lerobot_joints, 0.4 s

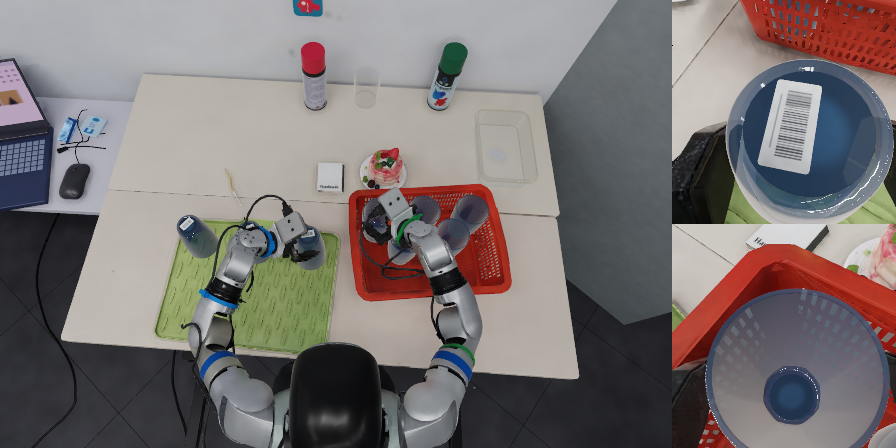R joints -65 -39 28 20 44 58 18, 430 -88 118, 61 47 -64, 60 -80 -1, 81. L joints -55 43 -27 13 -24 40 -56, 367 69 104, 31 -74 -60, -92 -40 2, 64. Camera 20 8 1015, 39 0 -92, 2 -100 0
{"right_j1.pos": -65.4, "right_j2.pos": -39.0, "right_j3.pos": 27.6, "right_j4.pos": 20.3, "right_j5.pos": 44.1, "right_j6.pos": 58.0, "right_j7.pos": 18.4, "right_grip.pos": 100, "left_j1.pos": -55.1, "left_j2.pos": 42.8, "left_j3.pos": -26.9, "left_j4.pos": 13.1, "left_j5.pos": -23.8, "left_j6.pos": 39.6, "left_j7.pos": -55.7, "left_grip.pos": 78}

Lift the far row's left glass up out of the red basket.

{"right_j1.pos": -66.9, "right_j2.pos": -37.6, "right_j3.pos": 28.9, "right_j4.pos": 23.0, "right_j5.pos": 42.9, "right_j6.pos": 56.7, "right_j7.pos": 19.3, "right_grip.pos": 100, "left_j1.pos": -54.9, "left_j2.pos": 42.3, "left_j3.pos": -27.3, "left_j4.pos": 13.3, "left_j5.pos": -23.6, "left_j6.pos": 39.2, "left_j7.pos": -55.6, "left_grip.pos": 59}
